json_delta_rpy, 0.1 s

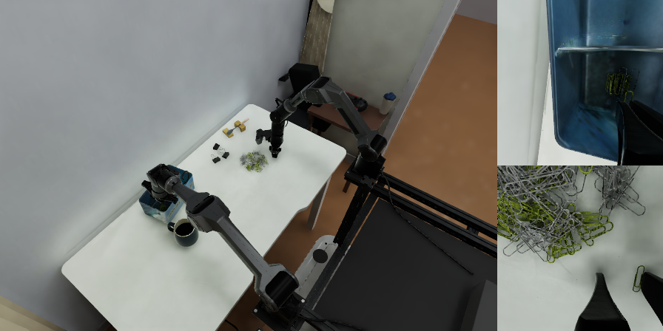R 396 -305 13, -2 4 -100, 43 -90 -4, 42. L 585 228 89, 28 -4 -96, -94 -21 -27, 5. Camera -98 575 1120, 38 -51 -77, -80 -60 0

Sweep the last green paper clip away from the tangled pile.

{"right": {"position": {"x": -7.4, "y": 9.4, "z": 0.1}, "rotation": {"roll": 0.1, "pitch": 0.1, "yaw": 1.3}}, "left": {"position": {"x": 0.2, "y": 0.0, "z": -2.8}, "rotation": {"roll": 0.0, "pitch": -0.2, "yaw": 0.0}, "grip": 0.00}}
